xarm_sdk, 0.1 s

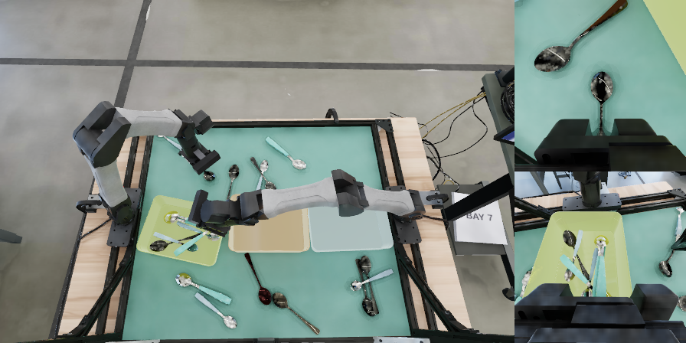R -34 160 49, 14 64 -75, 98 -21 0, 37. L 221 251 14, -15 -14 -98, -66 75 -1, 6. Camera -297 19 1019, 42 0 -91, -1 -100 -1
right.set_servo_cartesian([-33.7, 159.9, 49.2, 179.8, -41.1, 77.8])
right.set_gripper_position(428)
left.set_servo_cartesian([220.7, 250.8, 14.0, -179.5, -11.9, -138.6])
left.set_gripper_position(68)

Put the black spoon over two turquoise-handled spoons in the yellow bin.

right.set_servo_cartesian([-37.7, 152.9, 107.7, 182.2, -45.1, 76.6])
right.set_gripper_position(422)
left.set_gripper_position(0)
